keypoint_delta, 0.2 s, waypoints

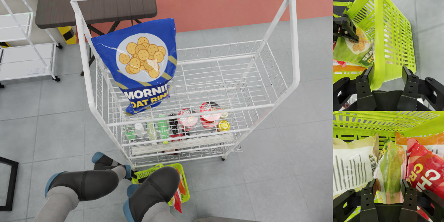R -40 1478 120, 47 88 9, 86 -48 18, 42. L -222 1489 201, 69 65 -33, -71 70 -11, 50. Camera 1651, 0 91 42, 100 -1 0

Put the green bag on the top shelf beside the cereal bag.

R493495502492503501501501502 L500500500503497500497503499
